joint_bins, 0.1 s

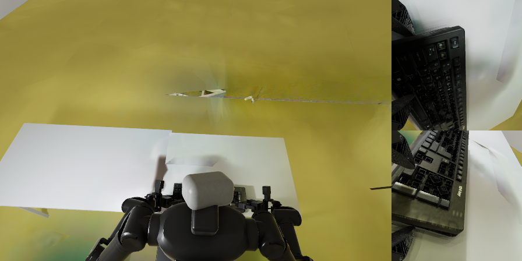R joints 30 -32 -14 -112 -34 50 43, 262 -254 37, 35 66 -66, 34 -75 -57, 92. L joints 27 34 -5 -119 52 48 -11, 265 114 35, 36 -66 -66, -34 -75 57, 92. Camera -111 40 1378, 56 0 -83, 4 -100 3

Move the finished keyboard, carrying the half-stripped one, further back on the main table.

128 128 127 126 127 130 128 255 128 128 129 126 130 130 129 255
